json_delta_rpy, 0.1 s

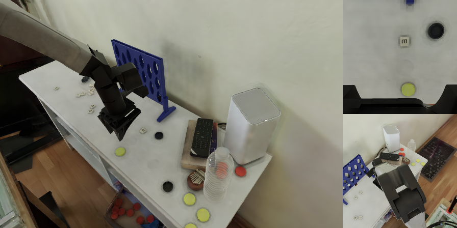R 375 -132 71, 13 3 -99, 7 -100 -2, 48. Camera 206 -599 585, 49 54 -69, 71 -70 -5

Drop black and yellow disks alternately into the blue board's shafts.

{"arm": {"position": {"x": -2.2, "y": -1.9, "z": -3.2}, "rotation": {"roll": 0.0, "pitch": 1.2, "yaw": 0.1}}}
